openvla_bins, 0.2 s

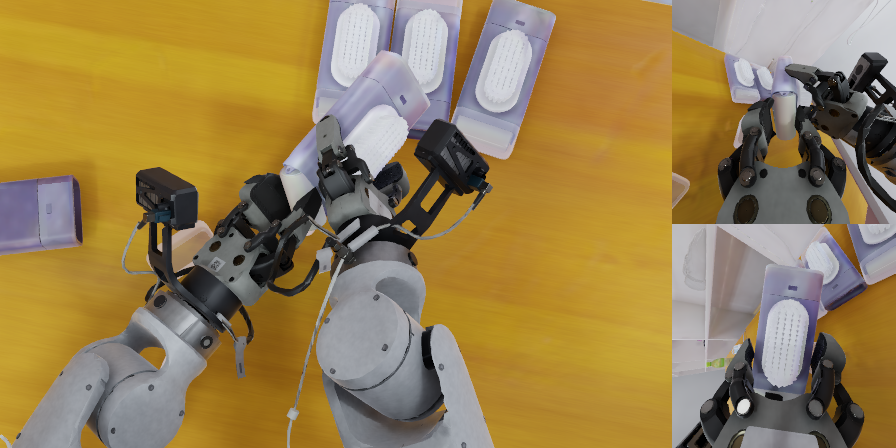R 16 -74 891, -10 -75 65, 57 49 66, 83. L -36 -26 878, 63 -74 25, 63 29 -72, 28. Camera 996, 0 -24 -97

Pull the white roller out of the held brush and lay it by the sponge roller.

129 126 127 128 128 128 93 120 134 127 128 128 128 0
